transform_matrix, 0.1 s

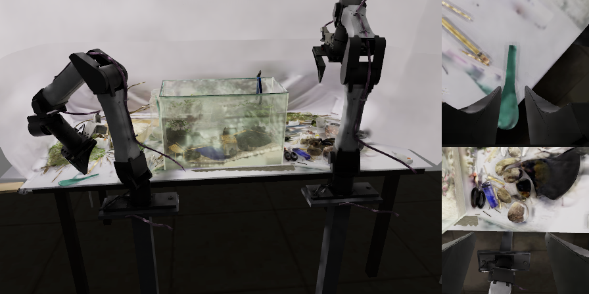R 277 -352 301, 47 1 -88, 1 -100 -1, 87. L 165 516 44, 29 -39 -87, -78 -62 2, 29. Camera -911 157 578, 91 -9 -40, -10 -100 0
right matrix: 0.883 0.009 0.468 0.277 0.003 -1.000 0.014 -0.352 0.468 -0.011 -0.883 0.301; gripper: 0.087
left matrix: 0.551 -0.782 0.290 0.165 -0.676 -0.623 -0.393 0.516 0.488 0.021 -0.872 0.044; gripper: 0.029

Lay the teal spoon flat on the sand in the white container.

left matrix: 0.547 -0.781 0.302 0.167 -0.671 -0.625 -0.400 0.515 0.501 0.016 -0.865 0.043; gripper: 0.028
